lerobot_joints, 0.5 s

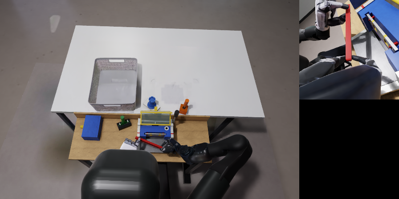R joints -72 -53 115 -33 91 5 -49, 317 -127 47, -6 88 -48, 83 -23 -51, 11, tips -17 100 164, -18 131 176, -22 93 113, -40 97 114, -58 100 109. L joints 1 2 -26 5 107 5 51, 358 -4 67, 88 -37 -30, 15 -38 91, 19, tips -11 112 155, -12 157 163, 3 107 105, 22 112 108, 41 115 108. Camera 29 -47 1141, 48 -1 -88, 2 -100 2
{"right_j1.pos": -72.2, "right_j2.pos": -52.6, "right_j3.pos": 115.3, "right_j4.pos": -33.2, "right_j5.pos": 91.5, "right_j6.pos": 4.8, "right_j7.pos": -48.7, "right_grip.pos": 15, "right_thumb_x.pos": -17.5, "right_thumb_y.pos": 100.1, "right_thumb_z.pos": 163.9, "right_index_x.pos": -18.1, "right_index_y.pos": 131.2, "right_index_z.pos": 176.4, "right_middle_x.pos": -21.8, "right_middle_y.pos": 92.9, "right_middle_z.pos": 113.3, "right_ring_x.pos": -40.2, "right_ring_y.pos": 97.2, "right_ring_z.pos": 113.7, "right_little_x.pos": -57.9, "right_little_y.pos": 99.6, "right_little_z.pos": 108.7, "left_j1.pos": 1.0, "left_j2.pos": 2.2, "left_j3.pos": -25.6, "left_j4.pos": 5.1, "left_j5.pos": 107.1, "left_j6.pos": 5.0, "left_j7.pos": 51.0, "left_grip.pos": 25, "left_thumb_x.pos": -11.4, "left_thumb_y.pos": 112.2, "left_thumb_z.pos": 154.9, "left_index_x.pos": -11.6, "left_index_y.pos": 157.1, "left_index_z.pos": 163.4, "left_middle_x.pos": 2.7, "left_middle_y.pos": 107.1, "left_middle_z.pos": 105.1, "left_ring_x.pos": 22.4, "left_ring_y.pos": 112.0, "left_ring_z.pos": 107.6, "left_little_x.pos": 40.7, "left_little_y.pos": 114.7, "left_little_z.pos": 108.5}

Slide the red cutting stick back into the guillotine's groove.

{"right_j1.pos": -72.0, "right_j2.pos": -53.1, "right_j3.pos": 115.5, "right_j4.pos": -33.1, "right_j5.pos": 91.2, "right_j6.pos": 4.7, "right_j7.pos": -48.5, "right_grip.pos": 0, "right_thumb_x.pos": -17.5, "right_thumb_y.pos": 99.9, "right_thumb_z.pos": 164.0, "right_index_x.pos": -18.1, "right_index_y.pos": 131.2, "right_index_z.pos": 176.4, "right_middle_x.pos": -21.8, "right_middle_y.pos": 92.9, "right_middle_z.pos": 113.3, "right_ring_x.pos": -40.2, "right_ring_y.pos": 97.2, "right_ring_z.pos": 113.7, "right_little_x.pos": -57.9, "right_little_y.pos": 99.6, "right_little_z.pos": 108.7, "left_j1.pos": 4.4, "left_j2.pos": 3.9, "left_j3.pos": -26.4, "left_j4.pos": -0.1, "left_j5.pos": 107.2, "left_j6.pos": 4.7, "left_j7.pos": 49.6, "left_grip.pos": 40, "left_thumb_x.pos": -11.4, "left_thumb_y.pos": 110.8, "left_thumb_z.pos": 155.3, "left_index_x.pos": -11.7, "left_index_y.pos": 159.5, "left_index_z.pos": 163.7, "left_middle_x.pos": 2.7, "left_middle_y.pos": 107.1, "left_middle_z.pos": 105.1, "left_ring_x.pos": 22.4, "left_ring_y.pos": 112.0, "left_ring_z.pos": 107.6, "left_little_x.pos": 40.7, "left_little_y.pos": 114.7, "left_little_z.pos": 108.5}
